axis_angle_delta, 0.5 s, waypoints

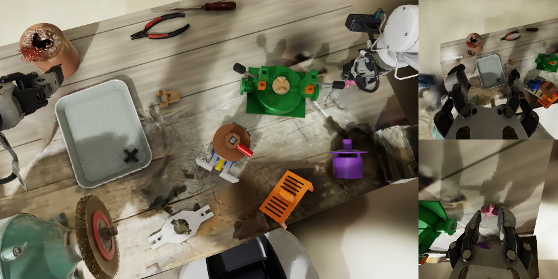R 518 -363 20, 8 -3 -100, -31 -95 0, 37. L 574 279 331, 69 -15 -70, -21 -98 0, 88. Camera 344 107 703, 19 -11 -98, -31 -95 4

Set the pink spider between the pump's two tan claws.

right position: -0.1 0.1 7.2; gripper: 2.8
left position: 0.0 0.0 0.0; gripper: 8.8
